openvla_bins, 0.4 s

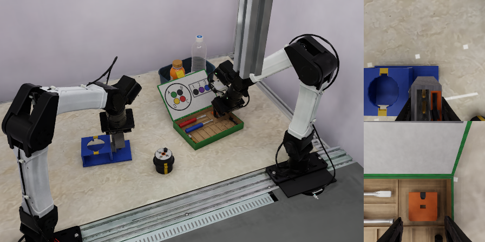R 150 -33 1395, -23 44 87, 84 -36 41, 55. L -209 29 1221, -11 37 92, 98 -13 16, 32. Camera 909, -1 -77 -64

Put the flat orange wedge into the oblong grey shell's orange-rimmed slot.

128 134 133 128 127 129 147 128 128 128 128 128 128 0
